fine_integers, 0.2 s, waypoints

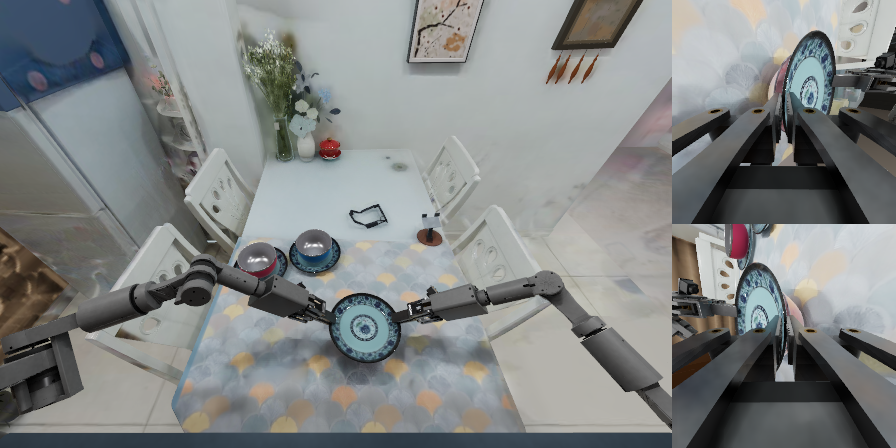R 387 -155 95, 8 79 -60, 14 -61 -78, 5. L 382 23 106, 2 -72 -70, -8 -70 71, 5. Base. Camera 58 0 743, 72 0 -69, 0 -100 -1
38741,-15510,9509,-22229,-1065,-1670,462,38155,2255,10564,23409,-768,668,458,0,0,0

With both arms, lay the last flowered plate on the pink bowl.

38672,-15390,8491,-22229,-1065,-1670,0,38070,2373,9570,23409,-758,679,0,0,0,2
